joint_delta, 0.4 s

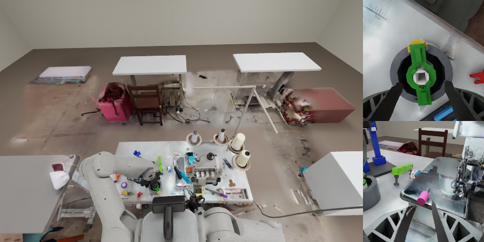R joints -106 -23 24 -138 23 -8 -51, 253 -76 128, 86 38 -34, 40 -92 -1, 25. L joints -40 -70 70 -120 -25 2 -30, 316 147 104, 2 -1 -100, -51 86 -2, 57. Camera -71 -56 1216, 66 -2 -75, -5 -100 -2

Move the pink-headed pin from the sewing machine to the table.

R500497498503499502498501 L500500500500500500500501
